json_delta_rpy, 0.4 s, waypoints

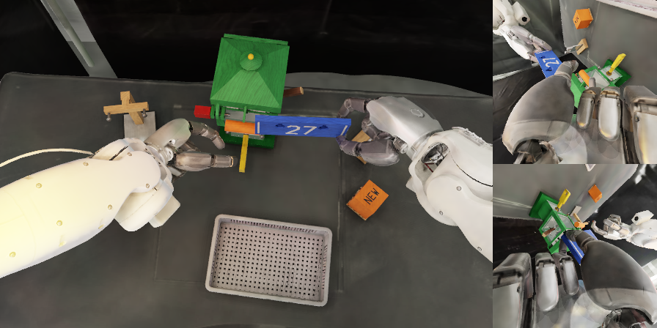R 517 -138 249, 10 60 -80, -99 12 -4, 8, tips -42 -85 194, -42 -100 193, -25 -77 96, -5 -80 91, 13 -87 82. L 482 53 229, -2 -76 -65, 70 45 -55, 42, tips -48 70 197, -47 121 198, -25 77 98, -4 79 93, 14 85 83. Camera 237 13 950, 30 0 -95, 1 -100 0

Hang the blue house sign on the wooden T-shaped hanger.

{"right": {"position": {"x": 0.1, "y": 0.0, "z": 0.1}, "rotation": {"roll": -0.1, "pitch": 0.0, "yaw": 0.0}, "grip": 0.00, "thumb": {"thumb_x": -0.2, "thumb_y": 0.4, "thumb_z": 0.2}, "index": {"index_x": 0.1, "index_y": 0.1, "index_z": -0.1}}, "left": {"position": {"x": 24.2, "y": -14.3, "z": 19.7}, "rotation": {"roll": 11.3, "pitch": -11.1, "yaw": -15.9}, "grip": 0.48, "thumb": {"thumb_x": 0.4, "thumb_y": 0.8, "thumb_z": -0.2}, "index": {"index_x": 0.3, "index_y": -0.9, "index_z": -0.2}}}
